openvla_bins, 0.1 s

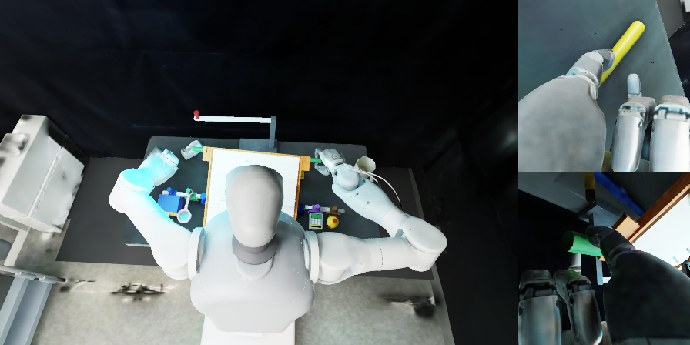R 255 -52 1244, -22 5 97, -11 99 -8, 19, tips -44 -83 197, -42 -110 197, -24 -78 97, -3 -79 92, 16 -86 81. L -517 -25 1421, -65 47 60, -20 -86 46, 27, tips -45 80 194, -43 115 194, -24 80 99, -4 81 93, 14 86 82. Camera 1281, 1 -47 -88

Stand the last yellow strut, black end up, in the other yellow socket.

128 128 128 128 128 128 15 128 128 128 128 128 128 128 128 128 128 128 128 128 128 128 130 130 132 128 128 128 80 128 128 128 128 128 128 128 128 128 128 128 128 128 128 128
